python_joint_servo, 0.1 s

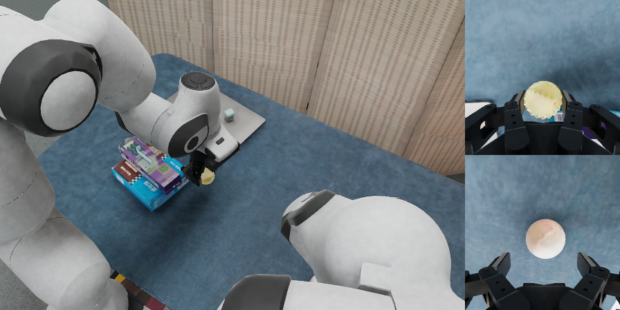R joints -9 -11 27 -166 38 153 16, 321 -151 83, -3 19 -98, -98 -20 -1, 85. L joints -5 2 3 -155 0 157 52, 402 236 68, -1 1 -100, -99 16 1, 45. Camera -62 -162 943, 51 34 -79, 56 -83 0
right.servo_j([-0.158, -0.186, 0.465, -2.904, 0.667, 2.676, 0.278])
right.gripper.move(0.085)
left.servo_j([-0.088, 0.043, 0.047, -2.714, 0.002, 2.743, 0.906])
left.gripper.move(0.045)

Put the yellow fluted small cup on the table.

right.servo_j([-0.174, -0.275, 0.470, -2.905, 0.611, 2.591, 0.336])
left.servo_j([-0.122, -0.016, 0.015, -2.799, -0.010, 2.779, 0.793])
left.gripper.move(0.030)
